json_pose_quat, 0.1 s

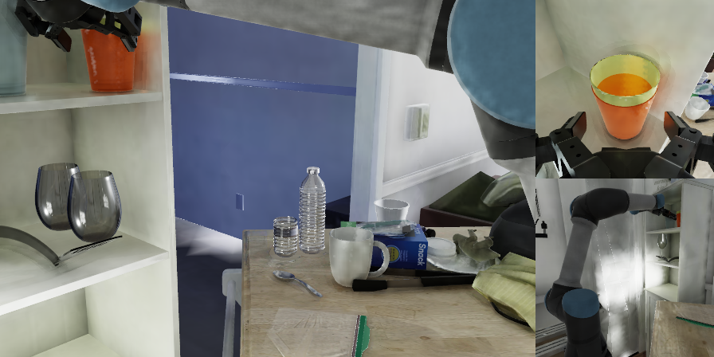R 686 134 502, 46 -73 -50, -84 -54 1, 85. Camera 22 606 501, 60 -77 -24, -79 -61 0
{"arm": {"position": [0.686, 0.134, 0.502], "rotation": [0.242, 0.760, -0.414, 0.437], "gripper": 0.085}}

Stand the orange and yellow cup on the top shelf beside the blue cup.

{"arm": {"position": [0.652, 0.167, 0.506], "rotation": [0.241, 0.760, -0.414, 0.438]}}
